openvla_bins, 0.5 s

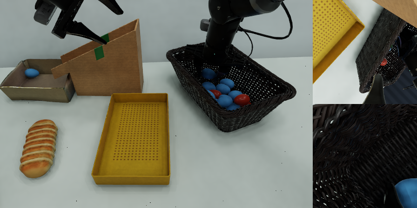R 142 -83 626, 1 49 87, 94 29 -18, 37. L -97 -158 458, 67 39 64, 43 -90 10, 64. Camera 416, -2 -75 -66

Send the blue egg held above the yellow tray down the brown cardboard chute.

98 119 86 140 82 129 67 131 140 120 111 134 101 162
